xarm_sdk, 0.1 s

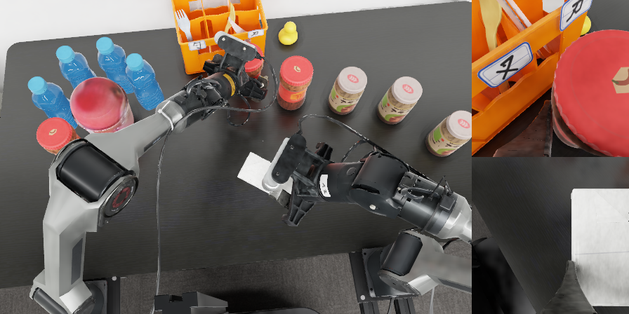R 148 -98 190, 29 44 -85, 83 -55 0, 49. L 439 -71 79, 58 -45 -68, -61 -79 0, 80. Camera -46 -5 895, 34 -2 -94, -11 -99 -1
right.set_servo_cartesian([148.4, -97.8, 189.7, -180.0, -31.9, 56.5])
right.set_gripper_position(420)
left.set_servo_cartesian([439.3, -71.1, 79.3, 179.7, -47.2, -37.4])
left.set_gripper_position(685)

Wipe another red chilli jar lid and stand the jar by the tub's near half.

right.set_servo_cartesian([148.3, -97.8, 189.7, -180.0, -31.9, 56.6])
right.set_gripper_position(287)
left.set_servo_cartesian([442.5, -69.1, 82.4, 179.2, -48.2, -36.9])
left.set_gripper_position(439)
